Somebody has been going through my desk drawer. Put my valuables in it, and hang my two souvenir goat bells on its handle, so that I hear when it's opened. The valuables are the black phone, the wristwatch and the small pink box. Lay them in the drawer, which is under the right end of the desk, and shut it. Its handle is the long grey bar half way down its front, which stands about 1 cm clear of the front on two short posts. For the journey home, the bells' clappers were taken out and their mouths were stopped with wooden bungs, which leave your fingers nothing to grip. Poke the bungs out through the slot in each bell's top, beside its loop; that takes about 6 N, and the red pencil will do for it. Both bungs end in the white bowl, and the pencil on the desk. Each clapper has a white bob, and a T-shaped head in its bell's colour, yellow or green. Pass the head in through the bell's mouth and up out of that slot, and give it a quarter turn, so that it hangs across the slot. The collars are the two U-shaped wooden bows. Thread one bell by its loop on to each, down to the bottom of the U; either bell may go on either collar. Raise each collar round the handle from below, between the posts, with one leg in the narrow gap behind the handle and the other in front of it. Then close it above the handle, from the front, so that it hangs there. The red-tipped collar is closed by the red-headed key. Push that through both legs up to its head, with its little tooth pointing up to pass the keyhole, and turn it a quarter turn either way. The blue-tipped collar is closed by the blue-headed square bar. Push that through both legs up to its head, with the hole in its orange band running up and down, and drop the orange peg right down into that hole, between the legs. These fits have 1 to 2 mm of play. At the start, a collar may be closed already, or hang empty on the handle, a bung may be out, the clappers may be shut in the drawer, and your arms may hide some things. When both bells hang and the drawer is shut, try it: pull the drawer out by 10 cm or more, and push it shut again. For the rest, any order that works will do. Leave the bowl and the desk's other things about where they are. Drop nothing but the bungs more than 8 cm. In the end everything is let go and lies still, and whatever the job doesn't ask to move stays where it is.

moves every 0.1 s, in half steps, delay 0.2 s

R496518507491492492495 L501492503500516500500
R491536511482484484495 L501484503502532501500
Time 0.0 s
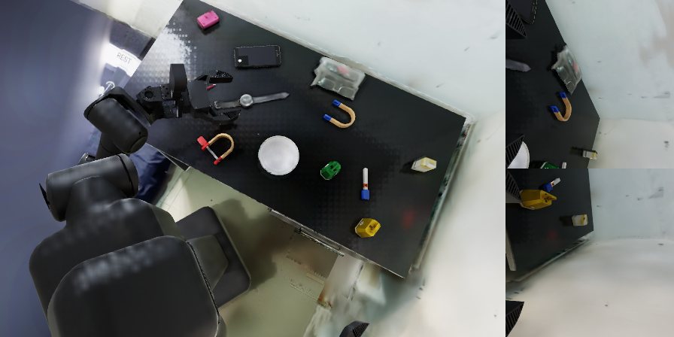C578 R575661193569525568571499429094e463685138 L495663338593527524524502403095e389685273

R486556515477480484491e455440421 L496480514503534502500
R485558517475480483492e469436417 L496482514502536501500e474462585
R483568516472478481489 L498478515501542503494e477454594
R482570517471476478491 L495482516500546504494
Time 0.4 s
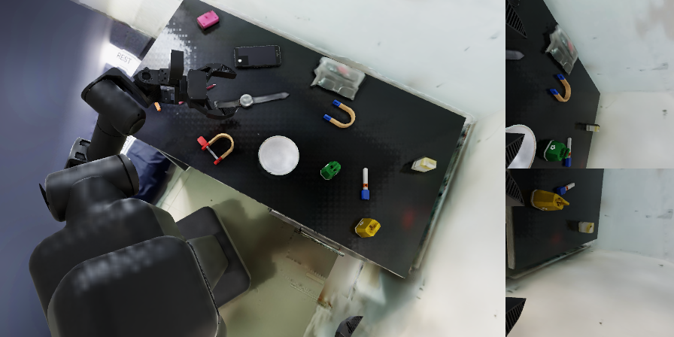C578 R573666196565525572576480439088e457678128 L496660337596527502501503400094e386681285

R480578521466474475486 L497476520499550506492
R479582522464470471489e524462449 L498480518495554511494
R479584522462468470485e536466452 L499484521489550522493
R480586521462470470489 L499492521486546531495
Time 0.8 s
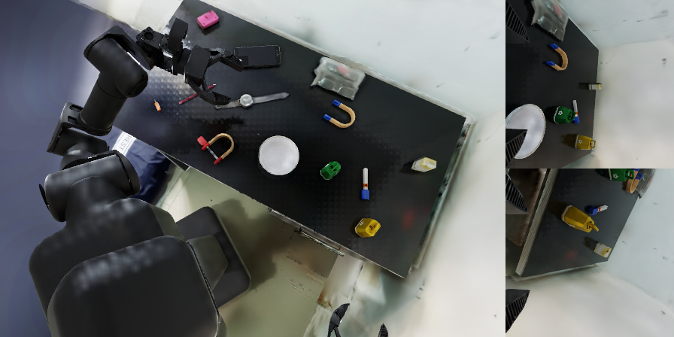C578 R570679200557530577578452461075e457670118 L495655339589531466464502407088e385669306

R481582523462470470485 L501496522485534540493
R482582522462470470489 L500502523484524544495
R482578522463468468485 L498504522490506550492
R482578522463468468489 L499506525497492555494
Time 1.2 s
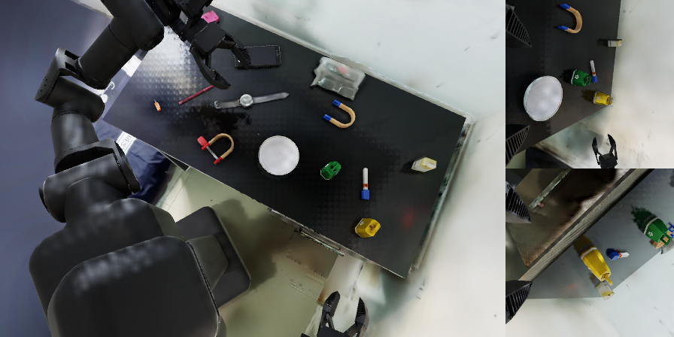C578 R566696204547540579568427496059e466665111 L494654342565544438439480423080e391647328

R481576523463470468485 L499516521506480551492
R481576523463470468489 L497532524516468547495
R488566528471474475486 L496552514520466536494
R496558530478480479491 L497568512527464528500
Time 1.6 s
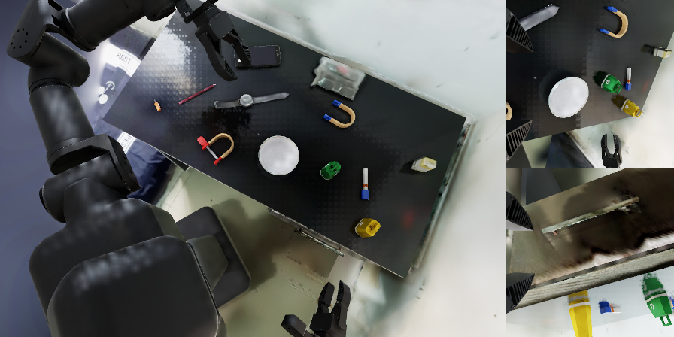C578 R563712209541551576545416532044e476663108 L494656347550566443459461418072e395624337

R501544529487486487494 L500568504525470517500
R505532526493494496500 L499558502523478512500
R510524525495496497500 L499554502521480508500
R511522523498498496500 L498554503521480508500
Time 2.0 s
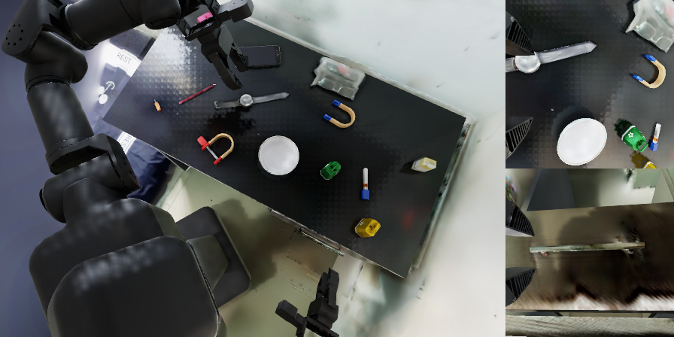C578 R562723214538557573529418549033e483665109 L494670350548583470488473405068e396622338

R512522522 L499556502521480508495e498508499
R511520523 L501554503521480508495e496496500
R515518526 L497558505520480510495
R516520524 L496562502518480509500
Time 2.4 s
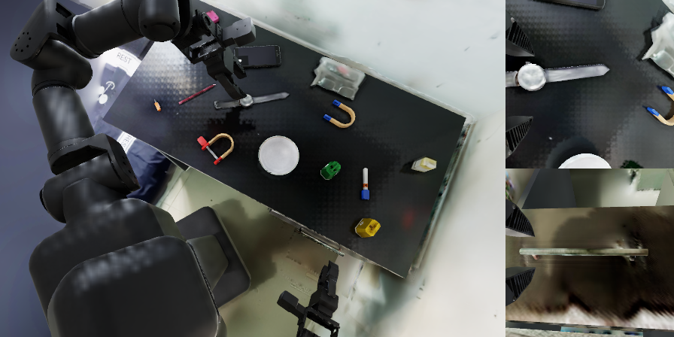C578 R564728219538557573526418551033e487669113 L494681352546589492505489401065e396626337

R509512512 L496538500510490506500
R502504504 L497516493
hold
hold
